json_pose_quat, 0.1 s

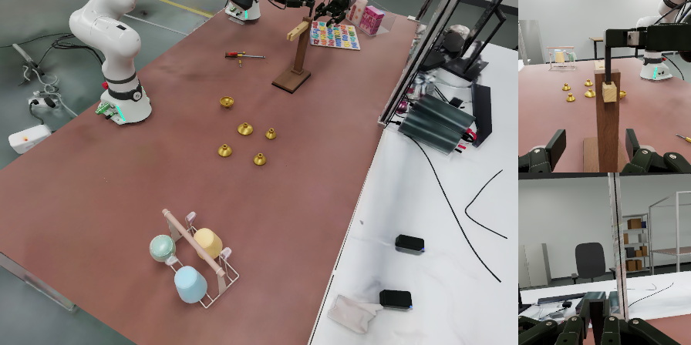R 493 139 344, 99 -12 0, -12 -99 -7, 18. L 537 219 251, -25 -93 -25, -96 26 0, 70. Camera 848 -1136 859, -22 56 -80, 89 45 7
{"right": {"position": [0.493, 0.139, 0.344], "rotation": [0.016, 0.703, -0.067, 0.708], "gripper": 0.018}, "left": {"position": [0.537, 0.219, 0.251], "rotation": [0.485, 0.479, -0.630, 0.372], "gripper": 0.070}}

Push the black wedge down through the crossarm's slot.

{"right": {"position": [0.492, 0.140, 0.339], "rotation": [0.015, 0.704, -0.066, 0.707], "gripper": 0.000}, "left": {"rotation": [0.485, 0.479, -0.631, 0.371]}}
